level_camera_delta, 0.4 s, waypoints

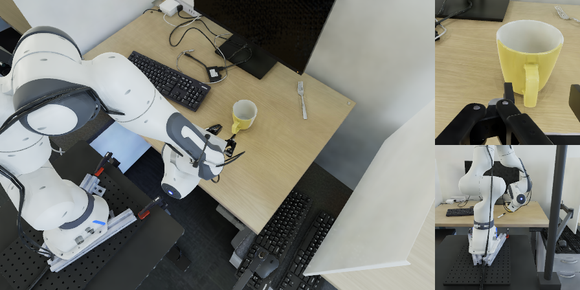R 38 907 516, 50 38 78, 84 0 -54, 54. Camera 1022, 0 89 46, 100 0 0

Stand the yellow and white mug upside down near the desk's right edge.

R528567549512500492498
